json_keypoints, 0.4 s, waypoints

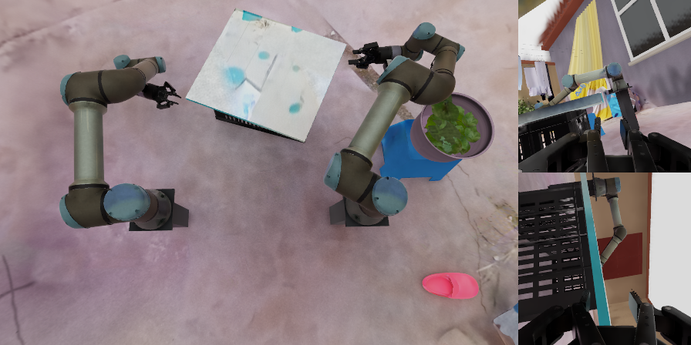R 703 -455 341, -8 100 5, 16 -3 99, 56. L 534 376 282, -42 -88 22, -89 36 -27, 29. Camera -140 -5 1465, 25 0 -97, -2 -100 0
{"right": {"points": [712.2, -574.3, 335.5, 696.7, -453.5, 303.7, 709.1, -456.0, 378.4]}, "left": {"points": [584.1, 482.1, 255.5, 511.9, 385.2, 274.9, 555.3, 367.7, 288.1]}}

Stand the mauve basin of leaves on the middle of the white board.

{"right": {"points": [660.4, -710.5, 413.7, 638.7, -605.9, 347.3, 634.8, -587.5, 420.1]}, "left": {"points": [584.2, 482.1, 255.5, 511.8, 385.2, 274.8, 555.6, 367.5, 288.1]}}
